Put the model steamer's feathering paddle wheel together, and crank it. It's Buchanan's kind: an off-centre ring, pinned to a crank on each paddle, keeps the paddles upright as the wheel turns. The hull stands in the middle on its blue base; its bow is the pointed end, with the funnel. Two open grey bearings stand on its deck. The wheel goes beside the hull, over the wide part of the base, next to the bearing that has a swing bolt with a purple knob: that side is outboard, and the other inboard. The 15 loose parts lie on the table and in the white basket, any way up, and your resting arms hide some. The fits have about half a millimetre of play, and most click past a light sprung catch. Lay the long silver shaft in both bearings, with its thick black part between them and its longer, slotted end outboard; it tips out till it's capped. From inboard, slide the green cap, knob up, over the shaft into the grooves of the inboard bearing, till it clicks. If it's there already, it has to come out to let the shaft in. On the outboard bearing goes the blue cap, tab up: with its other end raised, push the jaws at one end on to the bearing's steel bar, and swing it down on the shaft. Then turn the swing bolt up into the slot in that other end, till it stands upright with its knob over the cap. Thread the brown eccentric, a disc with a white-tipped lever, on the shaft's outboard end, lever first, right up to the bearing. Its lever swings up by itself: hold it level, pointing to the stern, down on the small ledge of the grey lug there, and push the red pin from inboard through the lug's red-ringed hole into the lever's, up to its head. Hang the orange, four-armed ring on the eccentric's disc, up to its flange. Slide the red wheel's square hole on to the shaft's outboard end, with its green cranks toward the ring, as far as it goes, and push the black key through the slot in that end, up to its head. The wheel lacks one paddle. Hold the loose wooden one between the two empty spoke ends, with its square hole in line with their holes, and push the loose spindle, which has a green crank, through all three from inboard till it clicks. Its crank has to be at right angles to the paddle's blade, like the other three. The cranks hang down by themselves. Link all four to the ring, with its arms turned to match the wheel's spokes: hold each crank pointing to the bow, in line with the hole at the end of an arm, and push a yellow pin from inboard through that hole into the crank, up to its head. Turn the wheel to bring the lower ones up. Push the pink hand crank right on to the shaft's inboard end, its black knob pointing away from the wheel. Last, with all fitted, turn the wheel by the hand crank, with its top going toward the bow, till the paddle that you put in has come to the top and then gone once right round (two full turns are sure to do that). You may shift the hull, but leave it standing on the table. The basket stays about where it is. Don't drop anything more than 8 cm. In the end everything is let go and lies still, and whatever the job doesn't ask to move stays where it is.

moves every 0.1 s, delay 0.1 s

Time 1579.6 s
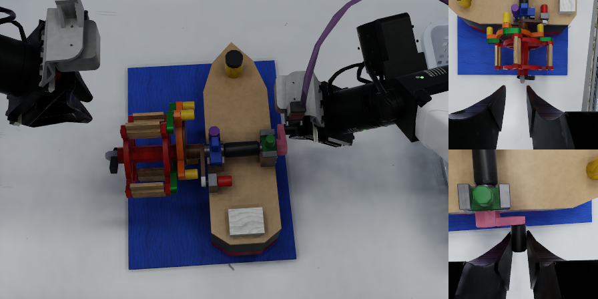C568 R523697337424564508495481598016 L463657328576565504507498400023

R501517486495498499490
R501517486495498499490
R501517486495498499490
R501517486495498499490
R501517486495498499490
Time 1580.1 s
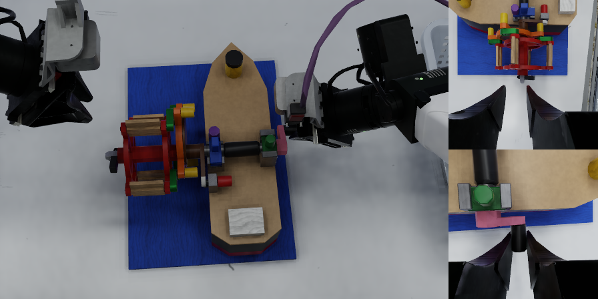C568 R523697337424564508495481598016 L463657328576565504507498400023

R501517486495498499490
R501515487496498499490
R501511490496499499490
R500507493497499500490
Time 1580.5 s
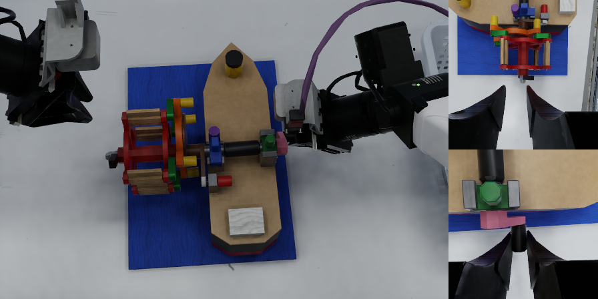C568 R524700335424564507495483598016 L463657328576565504507498400023

R500503497
R500503498
R500503498
R500503498
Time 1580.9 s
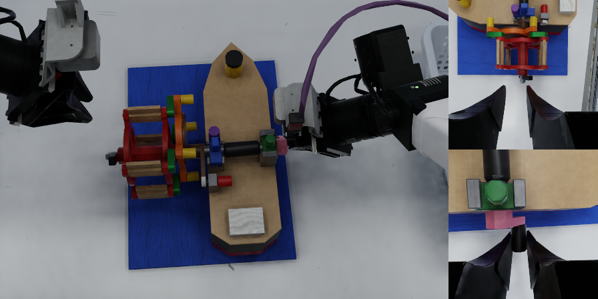C568 R524700334424564506494483598016 L463657328576565504507498400023

R500503498
R500503498
R500503498
R500502498
R500502498
R500502498
R500502498
R499503496
R498503494499498500490
R499504492
R499503491
R500503490
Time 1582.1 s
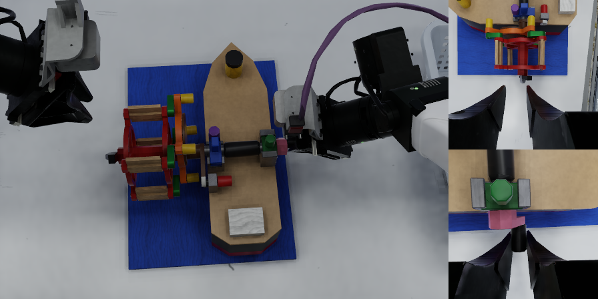C568 R523701333424564505493484599016 L463657328576565504507498400023

R501501491
R501499492
R501498492502501499490
R501497492503501498490
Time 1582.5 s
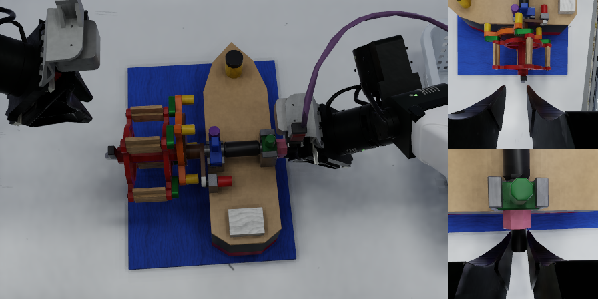C568 R523702330423563502492487599016 L463657328576565504507498400023

R502496493503501498490
R502495493503501498490
R502494493502502498490
R502493493502502498490
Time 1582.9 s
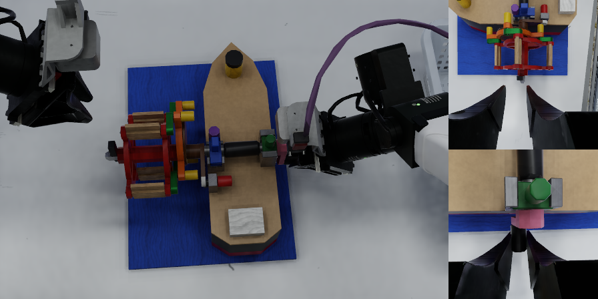C568 R524702328422563502492486599016 L463657328576565504507498400023

R502492493502502498490
R501491493502502498490
R501490493501502497490
R501489494501502497490
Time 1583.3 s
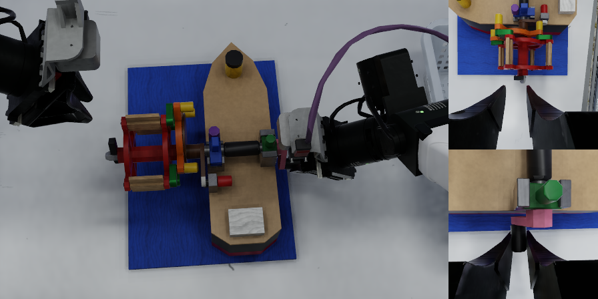C568 R524701326422563503492485599016 L463657328576565504507498400023

R501489494501502498490
R501487493
R501486493
R501485494
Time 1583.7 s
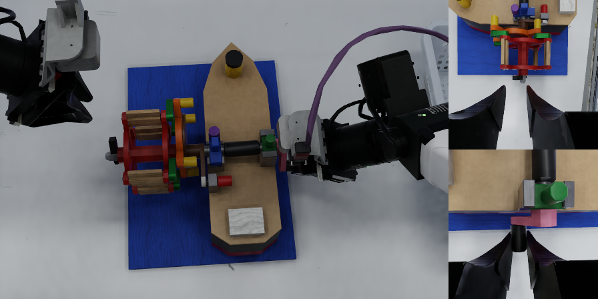C568 R524700324423564503492485599016 L463657328576565504507498400023

R501484495
R500483496
R500482497
R500481498
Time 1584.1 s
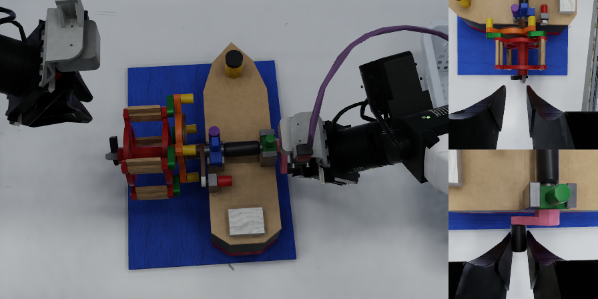C568 R524698323423564503492485599016 L463657328576565504507498400023

R500479499
R500477501
R499475502
R500474505502502499490
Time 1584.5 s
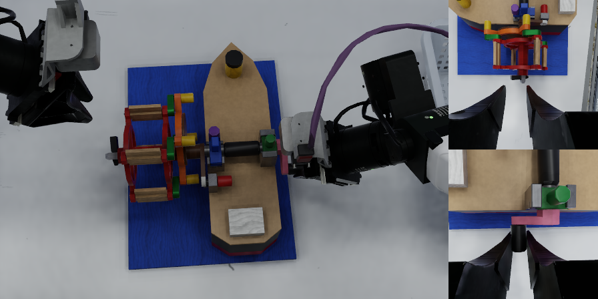C568 R524696322423564502491487599016 L463657328576565504507498400023

R501473508503503499490
R500472511503502500490
R499472513504502500490
R498472517505502500490
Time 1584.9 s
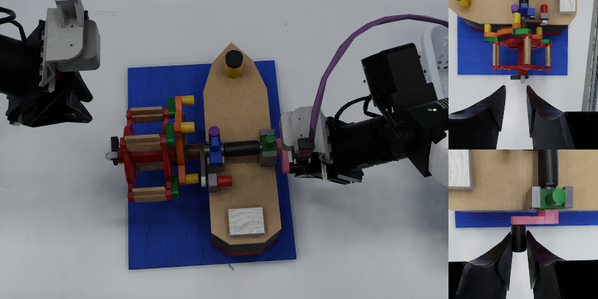C568 R525694322424565501491489599016 L463657328576565504507498400023

R498474520505502501490
R498477523506502501490
R497479526506502501490
R497481528506502502490
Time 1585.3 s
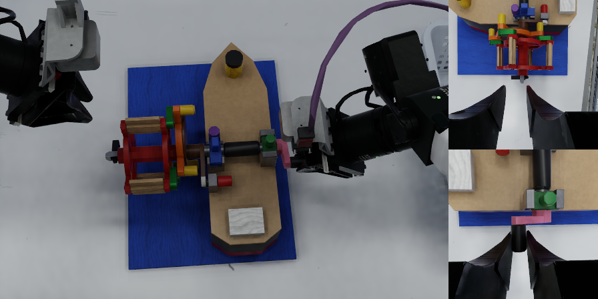C568 R525691322425566499491492599016 L463657328576565504507498400023

R496481532508502502490
R495482536509502503490
R495483540511502503490
R495485543513502504490
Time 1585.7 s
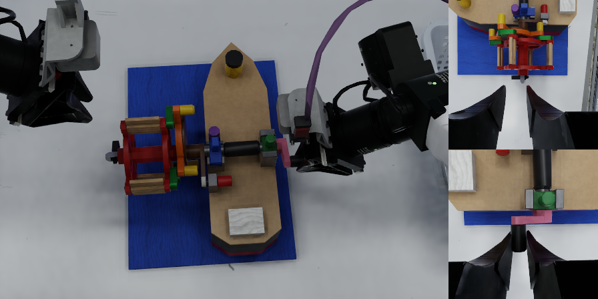C568 R525690322426567495491498600016 L463657328576565504507498400023

R494487547516501504490
R494489551518501504490
R494490554520501504490
R494489555522501504490
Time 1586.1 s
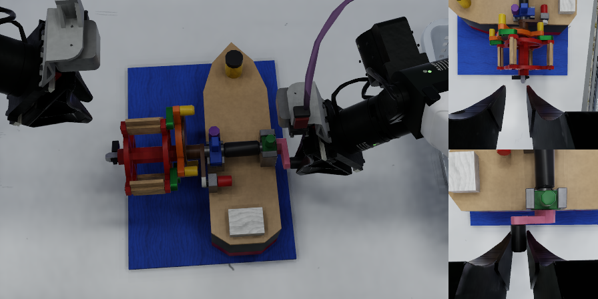C568 R525692322426566490492506599016 L463657328576565504507498400023

R493489557524501504490
R493490560526501504490
R493491561527501503490
R493493562527501503490
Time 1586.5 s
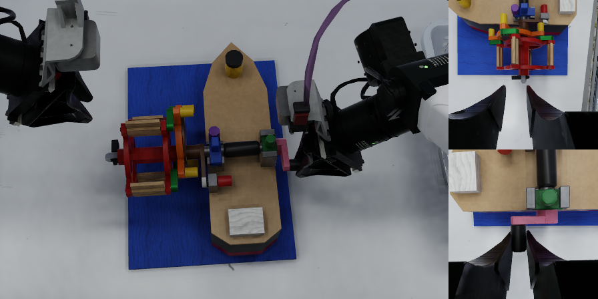C568 R525693321425565487492511599016 L463657328576565504507498400023

R493494563528501503490
R493492564529501504490
R493489564530501504490
R493486564531501504490
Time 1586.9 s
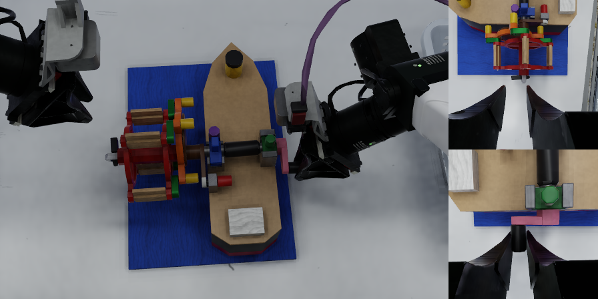C568 R525695321426565485492514599016 L463657328576565504507498400023

R493484563532501504490
R493483563532501504490
R493483563532501504490
R493483563532502504490
R494483563532502504490
R493483563532502504490
R493483563532501504490
R493483563532501504490
R493483563532502504490
R494483563532502504490
R500500500500500500490
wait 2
R500500505
R501499505510501501490
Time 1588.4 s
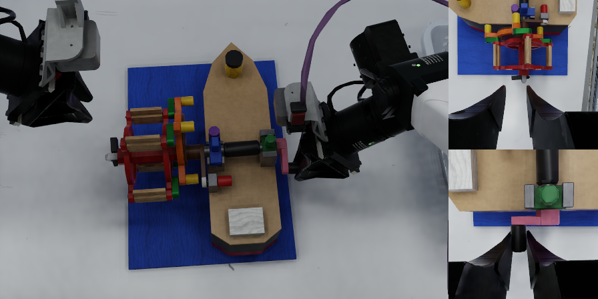C568 R525696321426565485492514599016 L463657328576565504507498400023

R502499505517501502490
R502498505525502503490
R503493504528502503490
R503493504521502501490
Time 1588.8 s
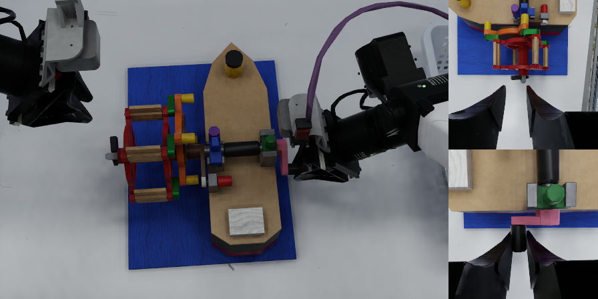C568 R524697322423564494492499600016 L463657328576565504507498400023

R503494504512502498490
R502494503505502497490
R501493502503502497490
R501490503503503497490
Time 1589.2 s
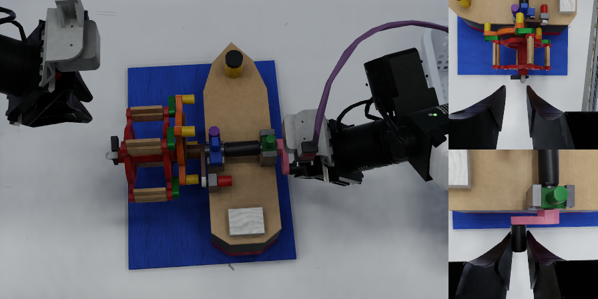C568 R525696322422563501492487599016 L463657328576565504507498400023

R501487503503503498490
R502484504503503498490
R502481505503503498490
R502479507502503498490
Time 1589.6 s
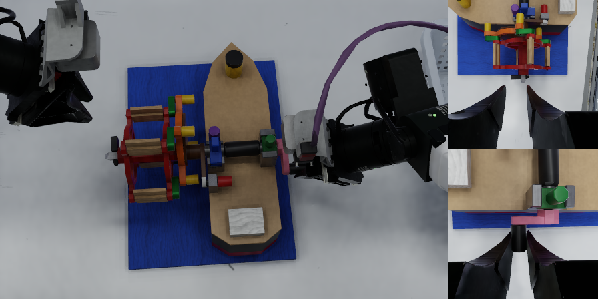C568 R525696322423563502492487599016 L463657328576565504507498400023

R502477508502503498490
R501476511503503499490
R501476513503503499490
R500476516504503499490
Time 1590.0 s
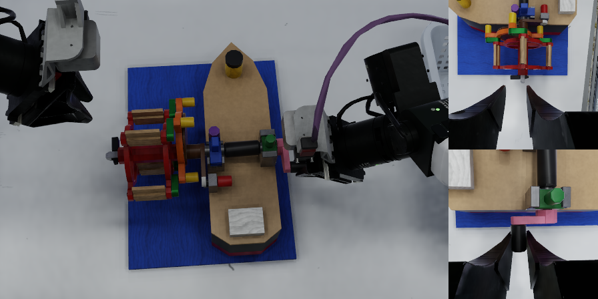C568 R525693322423564501492489599016 L463657328576565504507498400023

R500477519504502500490
R500479521504502500490
R499482523504502500490
R499483525505502500490
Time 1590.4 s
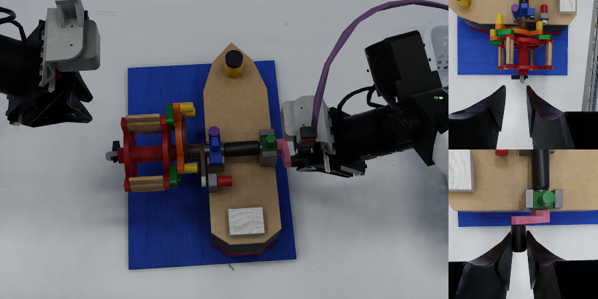C568 R525690323424565499492492599016 L463657328576565504507498400023

R499483529507502501490
R498484533508502501490
R498485537510502502490
R498487541512502502490
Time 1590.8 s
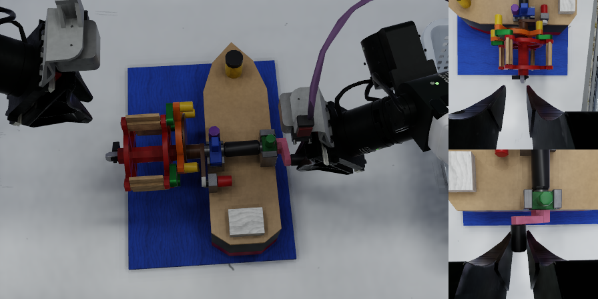C568 R525690323425566495492497600016 L463657328576565504507498400023

R497489545514502503490
R497491548516502502490
R497493552518502502490
R497495555521502502490
